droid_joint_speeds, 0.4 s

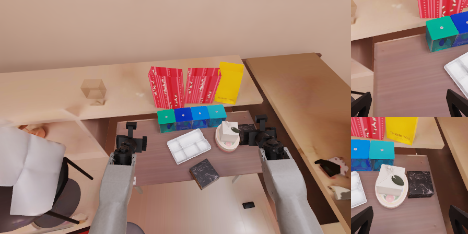R joints 5 -10 0 97 0 -39 -1, 608 -305 392, 80 -11 -59, -1 -99 17, 89. L joints -6 8 0 -97 0 41 1, 587 278 367, 77 6 -64, -3 -99 -12, 89. Torso joints -30. Base. Camera 162 57 1103, 60 2 -80, 1 -100 -2

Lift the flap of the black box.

[0.00, 0.00, 0.00, 0.00, 0.00, 0.00, 0.00, 0.01, 0.00, 0.00, 0.00, 0.00, 0.00, 0.00, 0.00, 0.01, 0.000, 0.046, 0.010, 0.000]
